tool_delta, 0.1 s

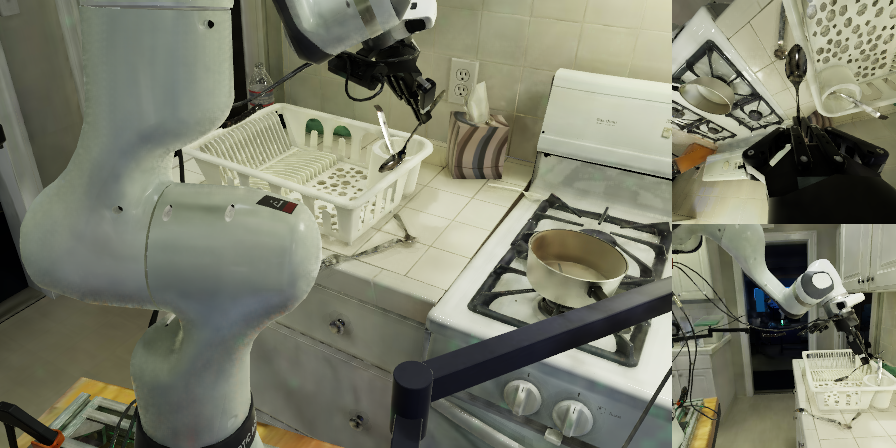R 154 391 1023, 42 89 19, -50 5 87, 9. Camera 628, 0 52 85, 100 0 0

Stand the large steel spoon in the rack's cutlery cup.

R473522485503482507491
